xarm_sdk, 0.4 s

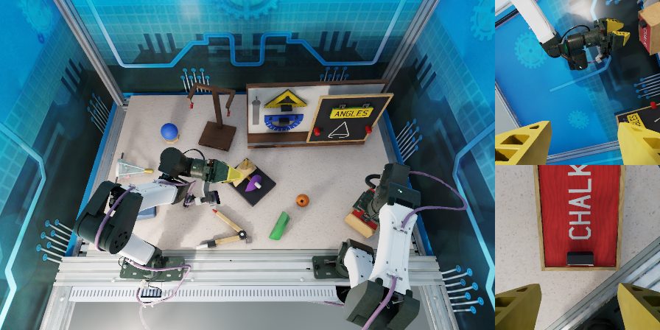R 133 -378 142, 18 -17 -97, -67 -74 0, 57. L 209 28 258, -23 -97 6, 41 -15 -90, 50. Camera -158 -4 961, 50 0 -87, -1 -100 -1
right.set_servo_cartesian([133.4, -378.4, 142.2, 179.8, -14.7, -42.2])
right.set_gripper_position(520)
left.set_servo_cartesian([209.2, 27.6, 258.5, -86.4, 25.4, 168.1])
left.set_gripper_position(453)

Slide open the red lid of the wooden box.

right.set_servo_cartesian([140.9, -382.3, 131.1, 180.6, -16.5, -42.1])
right.set_gripper_position(523)
left.set_servo_cartesian([209.2, 27.4, 258.5, -86.4, 25.4, 168.1])
left.set_gripper_position(456)
